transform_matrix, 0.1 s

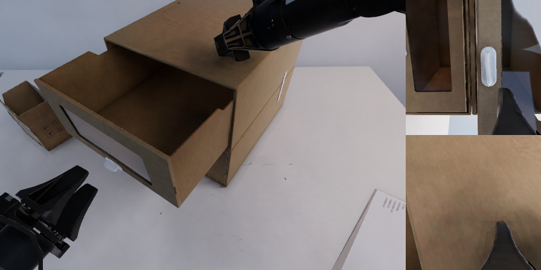R 432 -7 305, 66 45 -60, 56 -83 -1, 40. L 242 213 197, 89 -46 -5, 2 -8 100, 39. Camera 82 40 485, 66 1 -76, -1 -100 -2
right matrix: 0.502 0.564 0.656 0.432 0.334 -0.826 0.455 -0.007 0.798 -0.010 -0.603 0.305; gripper: 0.040
left matrix: 0.464 0.019 0.886 0.242 0.883 -0.082 -0.461 0.213 0.064 0.996 -0.054 0.197; gripper: 0.039

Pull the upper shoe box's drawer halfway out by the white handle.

right matrix: 0.436 0.557 0.707 0.434 0.288 -0.830 0.477 -0.007 0.852 -0.005 -0.523 0.340
left matrix: 0.438 0.041 0.898 0.246 0.898 -0.050 -0.436 0.220 0.027 0.998 -0.059 0.197; gripper: 0.040
